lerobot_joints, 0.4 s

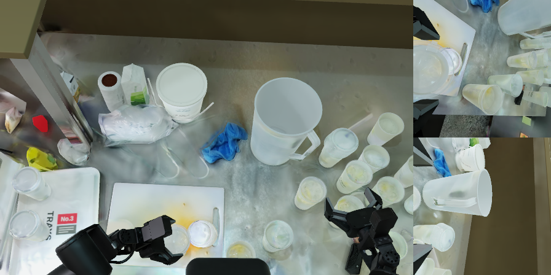R joints 21 -7 -44 -160 -22 63 38, 359 -326 293, 93 26 -26, 28 -96 1, 107. L joints 29 61 11 -161 34 56 -32, 235 120 163, 21 -68 -70, -95 -30 0, 89. Camera 22 42 1268, 44 1 -90, 5 -100 1
{"right_j1.pos": 20.5, "right_j2.pos": -7.0, "right_j3.pos": -44.1, "right_j4.pos": -160.2, "right_j5.pos": -21.7, "right_j6.pos": 62.9, "right_j7.pos": 38.2, "right_grip.pos": 100, "left_j1.pos": 29.1, "left_j2.pos": 60.8, "left_j3.pos": 10.6, "left_j4.pos": -160.5, "left_j5.pos": 34.0, "left_j6.pos": 56.1, "left_j7.pos": -32.3, "left_grip.pos": 84}

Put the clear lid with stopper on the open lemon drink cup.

{"right_j1.pos": 20.5, "right_j2.pos": -7.0, "right_j3.pos": -44.1, "right_j4.pos": -160.2, "right_j5.pos": -21.7, "right_j6.pos": 62.9, "right_j7.pos": 38.2, "right_grip.pos": 100, "left_j1.pos": 30.1, "left_j2.pos": 62.3, "left_j3.pos": 9.4, "left_j4.pos": -159.2, "left_j5.pos": 34.2, "left_j6.pos": 53.8, "left_j7.pos": -30.4, "left_grip.pos": 77}
